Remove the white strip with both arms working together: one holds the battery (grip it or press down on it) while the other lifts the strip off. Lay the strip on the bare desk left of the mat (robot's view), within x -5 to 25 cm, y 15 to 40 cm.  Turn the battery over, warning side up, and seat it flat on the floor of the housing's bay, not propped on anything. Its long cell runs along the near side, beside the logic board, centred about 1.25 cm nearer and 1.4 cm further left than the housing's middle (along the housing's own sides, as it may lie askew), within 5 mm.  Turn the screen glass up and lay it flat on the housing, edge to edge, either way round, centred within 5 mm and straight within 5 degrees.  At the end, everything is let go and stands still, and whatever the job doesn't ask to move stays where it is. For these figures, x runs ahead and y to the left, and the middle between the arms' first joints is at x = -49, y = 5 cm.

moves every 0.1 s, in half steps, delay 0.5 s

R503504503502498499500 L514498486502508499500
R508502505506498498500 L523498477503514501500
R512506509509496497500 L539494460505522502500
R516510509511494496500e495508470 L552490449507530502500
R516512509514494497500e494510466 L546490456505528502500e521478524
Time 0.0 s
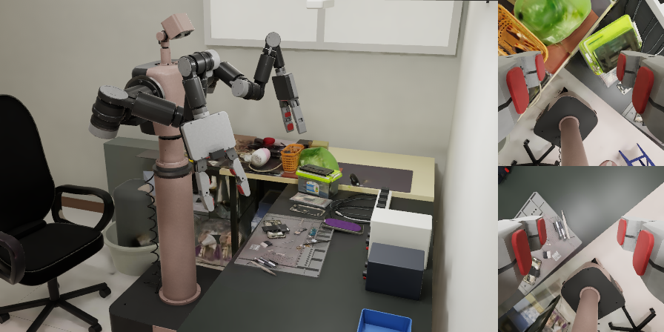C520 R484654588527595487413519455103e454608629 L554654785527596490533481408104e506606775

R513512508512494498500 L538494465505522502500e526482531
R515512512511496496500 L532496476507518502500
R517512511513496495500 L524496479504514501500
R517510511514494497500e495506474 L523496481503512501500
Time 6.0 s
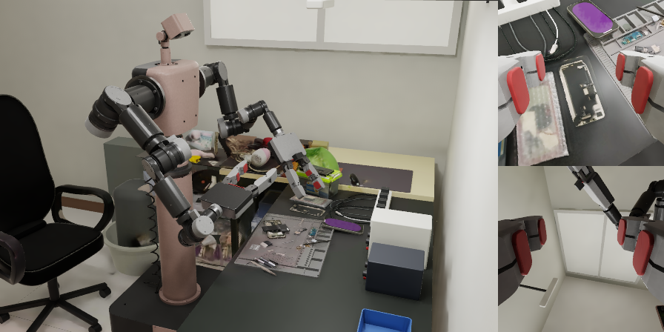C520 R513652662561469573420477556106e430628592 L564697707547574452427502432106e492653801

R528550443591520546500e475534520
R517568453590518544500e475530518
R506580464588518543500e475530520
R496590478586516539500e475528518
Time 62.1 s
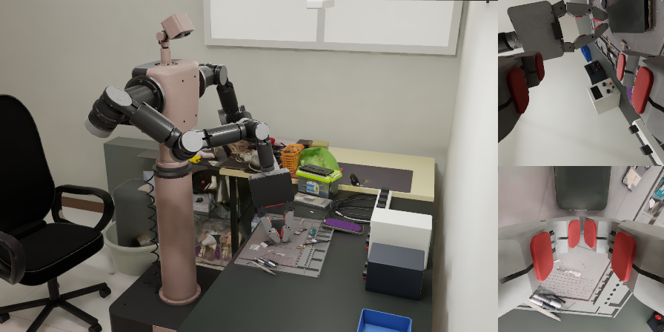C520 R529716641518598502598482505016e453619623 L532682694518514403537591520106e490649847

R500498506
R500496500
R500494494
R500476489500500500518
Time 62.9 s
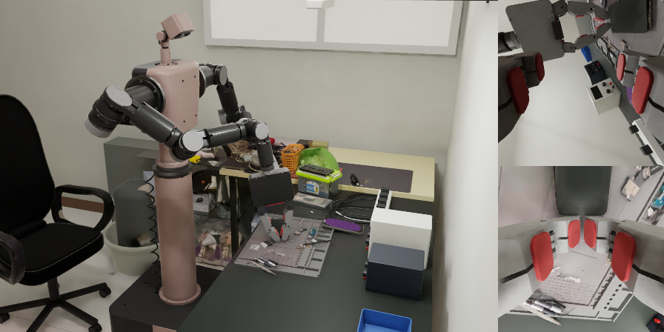C520 R529715643519598502598481505016e453619624 L532682694518514403537591520106e490649847

R490460502499500498523
R490460502500500500531
R491460503500500500524
R496476501500500500508
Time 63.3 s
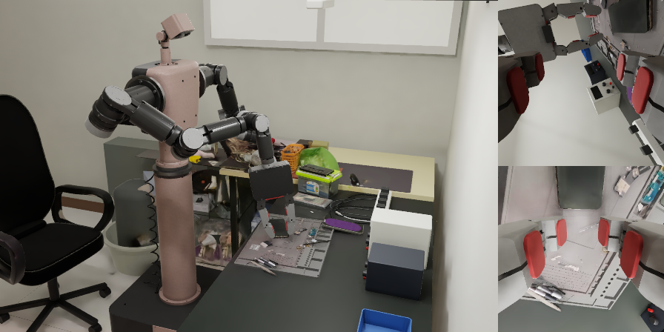C520 R528707642518598502598482506058e453616622 L532682694518514403537591520106e490649847

R500494500
hold
hold
hold
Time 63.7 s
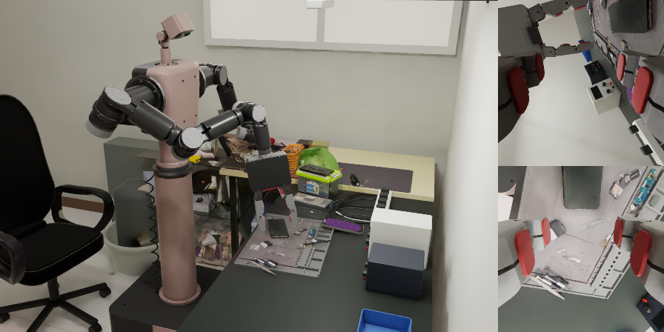C520 R526698642518598501598482506105e454615620 L532682694518514403537591520106e490649847

hold
hold
hold
hold
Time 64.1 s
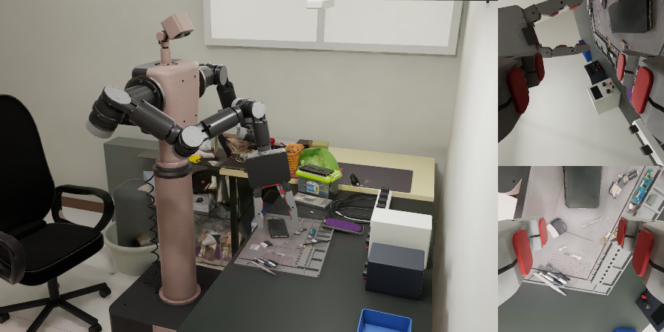C520 R526698641518598501598482505105e454614620 L532682694518514403537591520106e490649847

hold
hold
hold
hold
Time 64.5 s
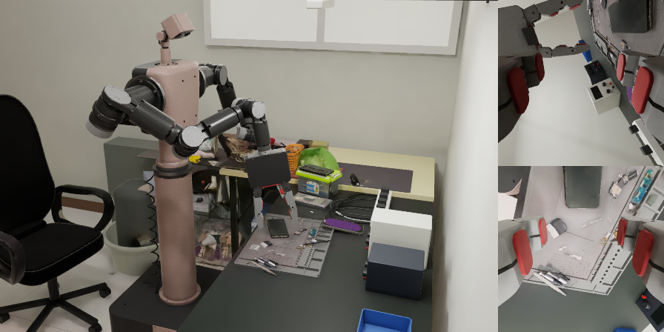C520 R526698641518598501598482505105e454614620 L532682694518514403537591520106e490649847

hold
hold
hold
hold
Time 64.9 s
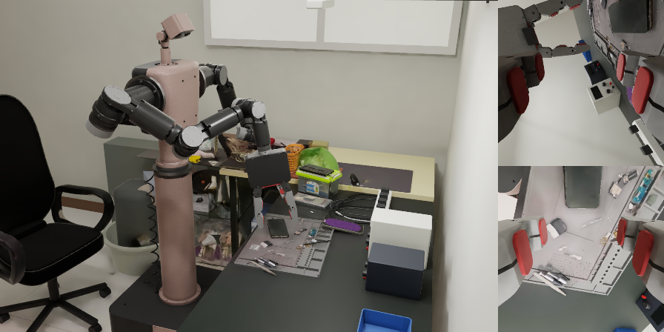C520 R526698641518598501598482505105e454614620 L532682694518514403537591520106e490649847

done
